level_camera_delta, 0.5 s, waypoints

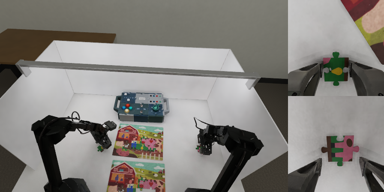R 369 908 405, 0 100 0, -9 0 -100, 60. L -236 922 422, 2 100 -1, 73 -2 -68, 43. Camera 935, 1 74 68, 100 -2 0

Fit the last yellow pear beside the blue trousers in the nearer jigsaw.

R500500500500500500501 L540474457500514502489
